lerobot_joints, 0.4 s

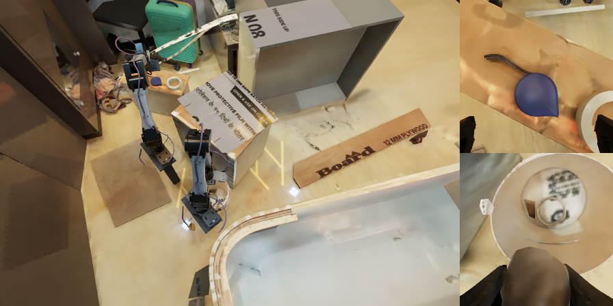R joints 49 124 24 13 6 90, 142 -69 267, 11 -3 -99, -66 -75 -5, 39. L joints 64 143 112 -25 0 0, 269 745 423, 25 49 -83, 89 -45 0, 89. Camera -63 -488 1559, 28 34 -90, 77 -63 0
{"right_j1.pos": 48.7, "right_j2.pos": 123.8, "right_j3.pos": 23.9, "right_j4.pos": 12.7, "right_j5.pos": 6.1, "right_j6.pos": 90.0, "right_grip.pos": 43, "left_j1.pos": 63.7, "left_j2.pos": 142.9, "left_j3.pos": 111.6, "left_j4.pos": -25.4, "left_j5.pos": 0.2, "left_j6.pos": 0.3, "left_grip.pos": 99}

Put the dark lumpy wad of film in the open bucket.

{"right_j1.pos": 48.8, "right_j2.pos": 124.0, "right_j3.pos": 22.6, "right_j4.pos": 12.9, "right_j5.pos": 5.6, "right_j6.pos": 89.3, "right_grip.pos": 38, "left_j1.pos": 63.7, "left_j2.pos": 142.9, "left_j3.pos": 111.6, "left_j4.pos": -25.4, "left_j5.pos": 0.2, "left_j6.pos": 0.3, "left_grip.pos": 100}
